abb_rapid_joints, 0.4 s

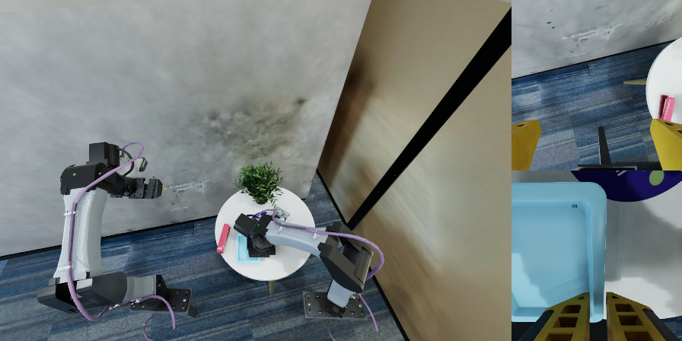R joints 59 99 64 -51 0 55, 161 -44 50, 3 6 -100, 6 -100 -6, 10. L joints 13 78 97 -83 7 10, 279 352 302, 46 -1 -89, 1 -100 2, 93. Camera -110 -50 884, 64 3 -77, 3 -100 -2
T_ROB_R: MoveAbsJ [58.8,98.6,64.1,-51.5,-0.2,55.2], vmax, fine, tool0;
T_ROB_R: g_MoveTo 9.7;
T_ROB_L: MoveAbsJ [12.7,77.6,97.2,-82.7,6.8,10.4], vmax, fine, tool0;
T_ROB_L: g_MoveTo 93.0;

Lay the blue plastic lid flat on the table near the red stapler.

T_ROB_R: MoveAbsJ [59.5,104.1,64.6,-49.6,-0.1,54.9], vmax, fine, tool0;
T_ROB_R: g_MoveTo 2.0;
